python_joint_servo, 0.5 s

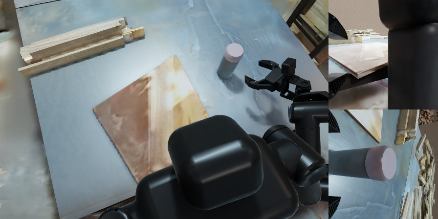R joints 27 -19 -44 -128 -17 37 53, 379 -424 147, 84 36 -41, 39 -92 0, 94. L joints 101 28 12 -121 -95 -6 59, -23 215 80, 78 -58 -24, -20 14 -97, 58. Camera 31 108 1033, 33 -13 -94, -37 -93 0
right.servo_j([0.472, -0.336, -0.762, -2.237, -0.291, 0.649, 0.934])
right.gripper.move(0.094)
left.servo_j([1.765, 0.491, 0.215, -2.116, -1.663, -0.104, 1.033])
left.gripper.move(0.058)

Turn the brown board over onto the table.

left.servo_j([1.565, 0.483, 0.113, -1.973, -1.688, -0.108, 1.101])
